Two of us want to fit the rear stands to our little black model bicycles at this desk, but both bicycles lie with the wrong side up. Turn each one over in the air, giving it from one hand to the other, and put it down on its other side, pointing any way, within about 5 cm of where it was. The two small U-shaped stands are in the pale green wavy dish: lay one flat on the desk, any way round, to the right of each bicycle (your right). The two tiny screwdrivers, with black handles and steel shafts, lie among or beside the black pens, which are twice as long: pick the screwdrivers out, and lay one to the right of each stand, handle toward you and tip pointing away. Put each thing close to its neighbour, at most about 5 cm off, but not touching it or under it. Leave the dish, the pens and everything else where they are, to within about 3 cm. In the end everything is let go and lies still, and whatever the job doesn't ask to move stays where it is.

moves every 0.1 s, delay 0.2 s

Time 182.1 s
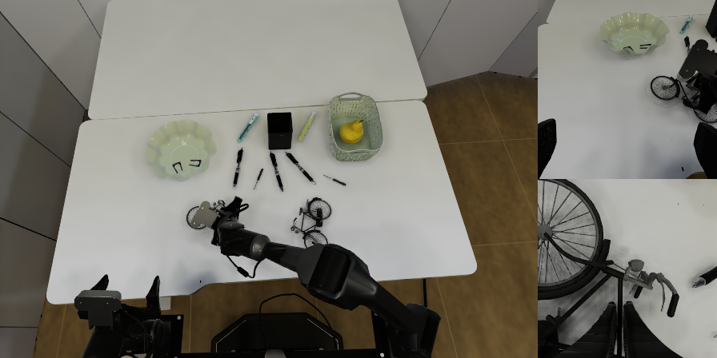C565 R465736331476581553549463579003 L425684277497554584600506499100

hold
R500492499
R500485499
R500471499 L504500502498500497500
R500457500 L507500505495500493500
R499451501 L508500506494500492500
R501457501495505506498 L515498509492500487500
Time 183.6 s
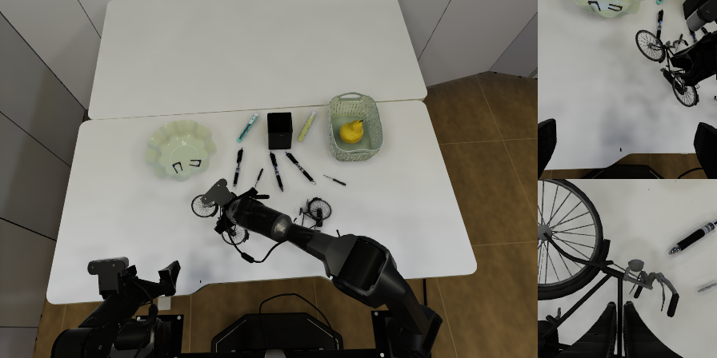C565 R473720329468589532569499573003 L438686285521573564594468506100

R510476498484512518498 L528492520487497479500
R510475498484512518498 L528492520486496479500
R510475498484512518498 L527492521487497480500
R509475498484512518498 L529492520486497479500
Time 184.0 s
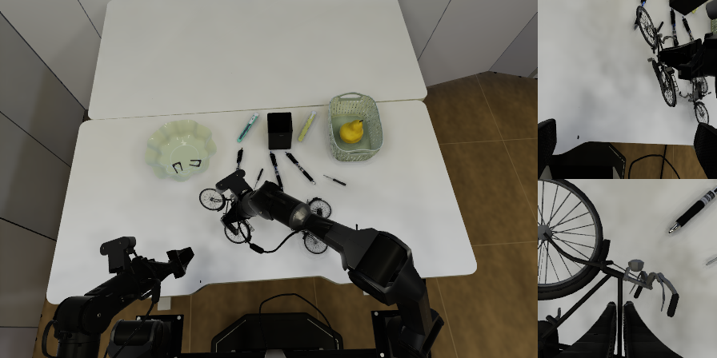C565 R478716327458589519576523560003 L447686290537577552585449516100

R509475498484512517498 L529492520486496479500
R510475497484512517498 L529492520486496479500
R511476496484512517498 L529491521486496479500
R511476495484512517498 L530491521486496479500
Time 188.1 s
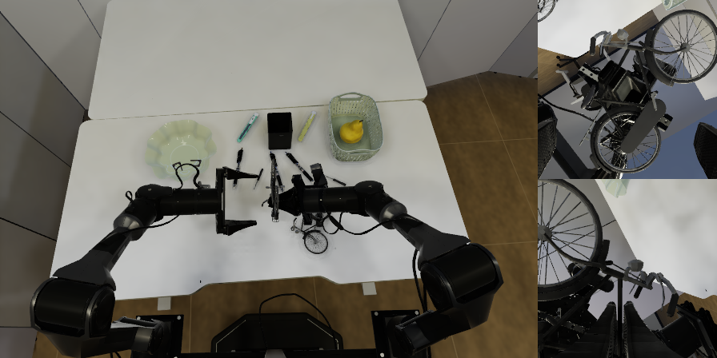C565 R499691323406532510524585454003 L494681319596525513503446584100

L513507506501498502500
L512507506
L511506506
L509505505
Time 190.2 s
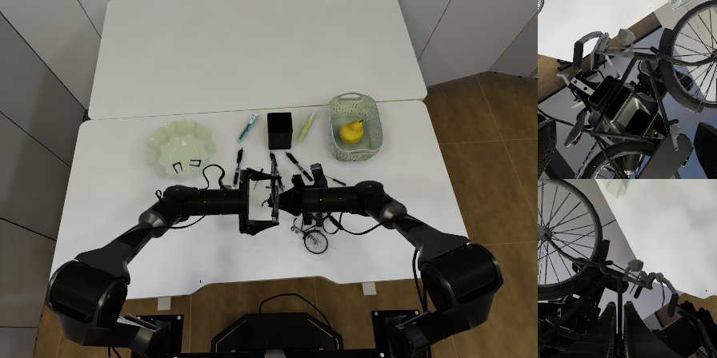C565 R499691323406532510524585454003 L504685321595527514503445584100

L500500500500500500460
L500500500500500500460
L500500499500501501460
L500500500500501500460
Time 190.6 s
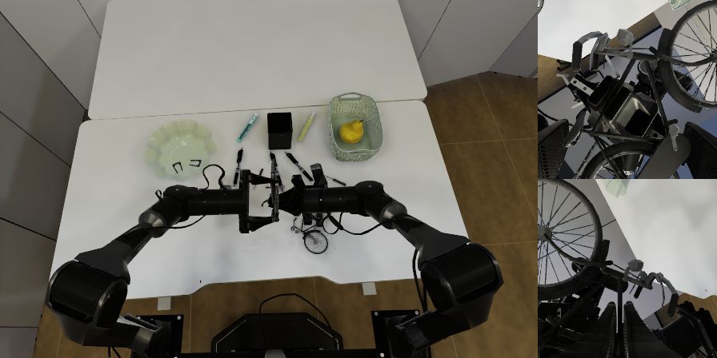C565 R499691323406532510524585454003 L504684321595527514503445583081

L500500500500500500460
R500500500500500500514
R500500500500500500513
R500500500499500500509
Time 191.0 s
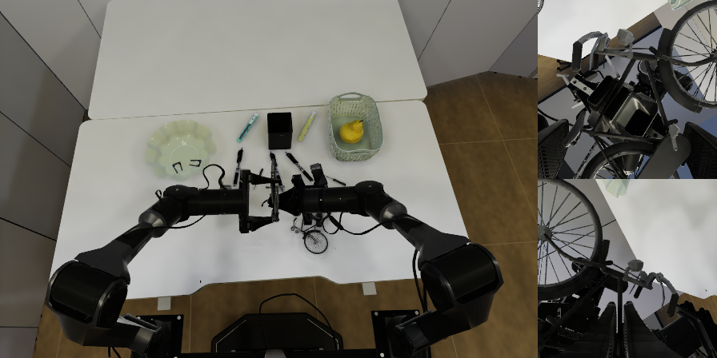C565 R499691323406531510523586454010 L504685321595527514503445583081

R501503499
R501503499
R500502499
R510499498
R519496497
R531492495
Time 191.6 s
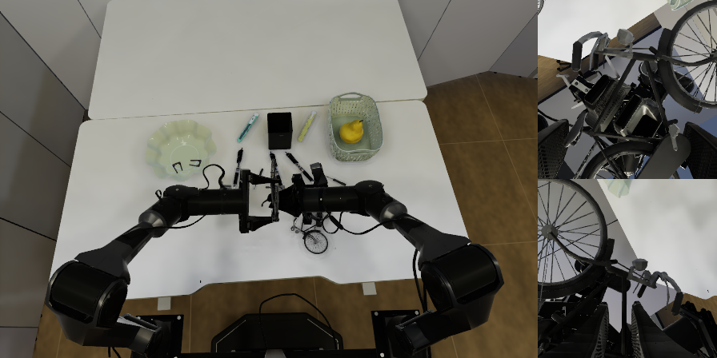C565 R500690323405531510523586454014 L504685321595527514503445583081

R539491493
R533509496498495492500 L496505499501501505490
R525529498497490486500 L493509499503501510490
R520541500496487481500 L489515500505501517490
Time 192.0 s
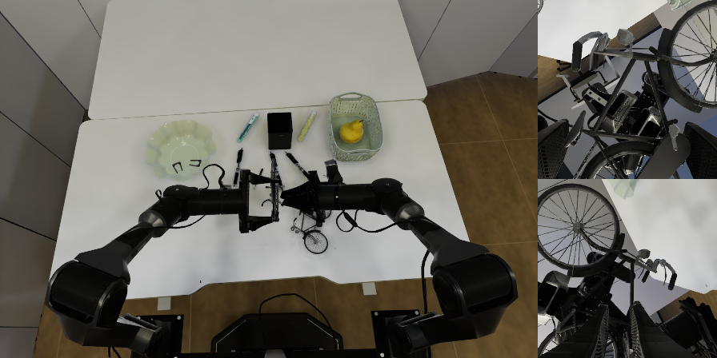C565 R510686323405531510523586454014 L504685320595528514504445583081

R519546503496486480500 L485516502507501520490
R520546504495487479500 L483517502508501522490
R520546504495487480500 L483517501508502523490
R521546504495487480500 L482518501509502523490
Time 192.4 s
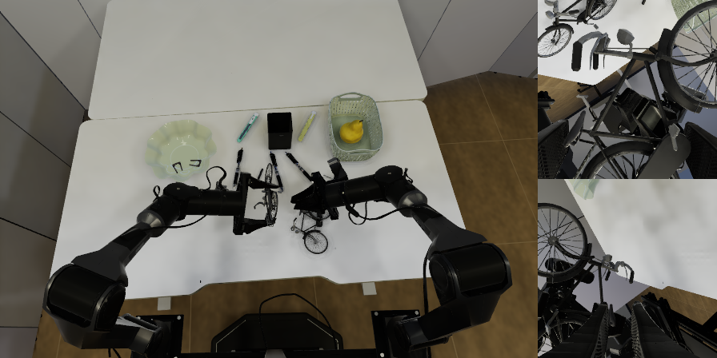C565 R515698324413549495546578458014 L500692320587547513519444581081

R522546504495486480500 L482518502509502523490
R523546504495486479500 L481518503510501523490
R523545504496487479500 L480518504510501523490
R523545503496487479500 L479517505511501522490
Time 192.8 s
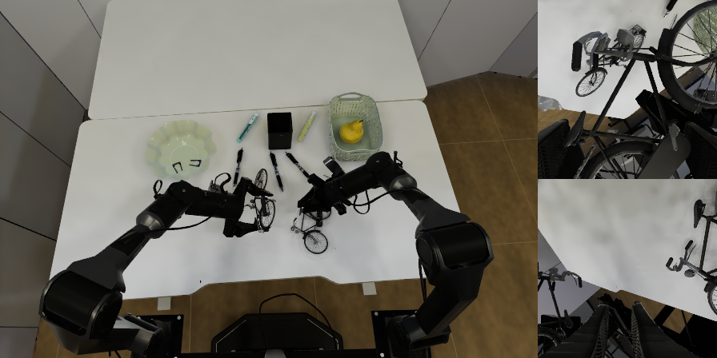C565 R522711326427566481567564464014 L494700318573568512538446575081

R523544503496486480500 L479517507511501522490
R515532501496490486500 L479517508512502522490
R509518498497494492500 L479517508512502522490
R504508496497497496500 L478517509512502522490
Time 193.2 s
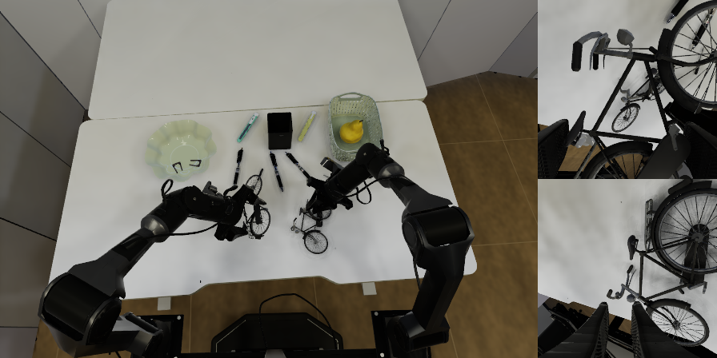C565 R528723329445578471583549472014 L487707317553583514555453569081

R502505496497498498500 L478519508512502521490
R501504496497498498500 L477521508511502521490
R501504496498498498500 L477524506511503522490
R501503497 L477526506510504522490
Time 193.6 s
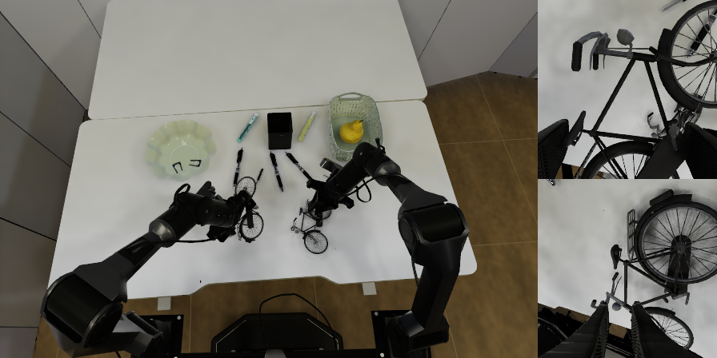C565 R529725329447579470584546473014 L478714319529593523570463561081

R501502497 L478527506511505522490
R500501498 L479527506511505522490
L481526505511505521490
L483526505510506521490
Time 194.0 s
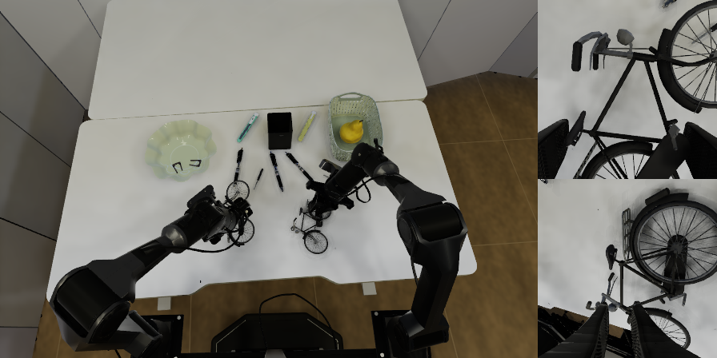C565 R529725328448580469585545473014 L471721319508595529580476555081

L486525505509507519490
L490519503507505514490
L494516501504503507490
L498515500502501502490
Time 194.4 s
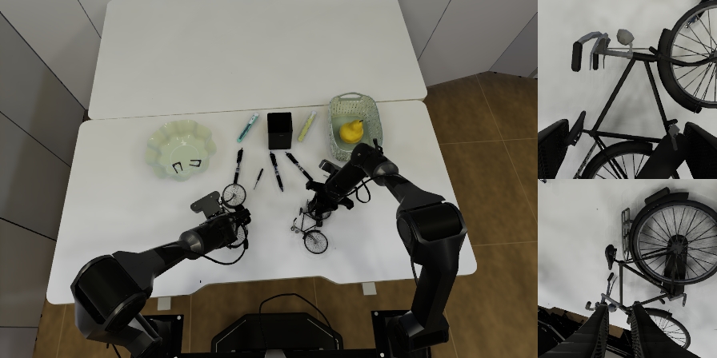C565 R529725328448580469585545473014 L466729321489591539587490547081

L499516500
L501513499
L501511499
L500510499
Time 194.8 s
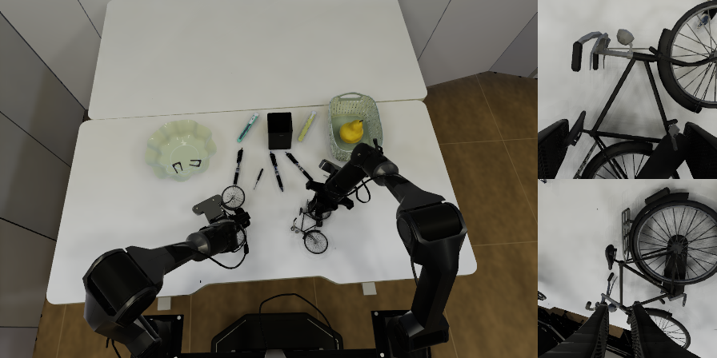C565 R529725328448580469585545473014 L466732321487591540588491548081

L500511499
L500510499
L500509498
L499509498
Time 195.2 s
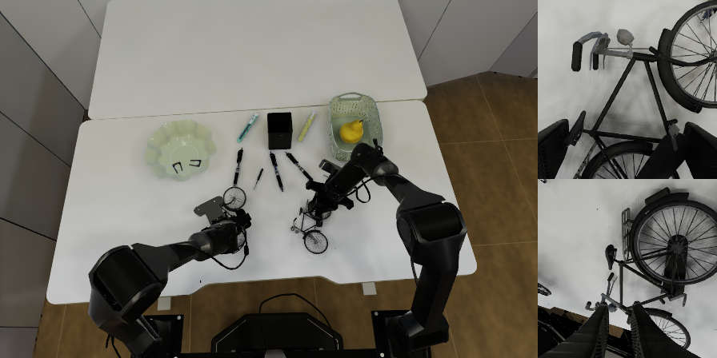C565 R529725328448580469585545473014 L466735321488591540588491547081

L499507498
L499505498
L499503498
L499503498
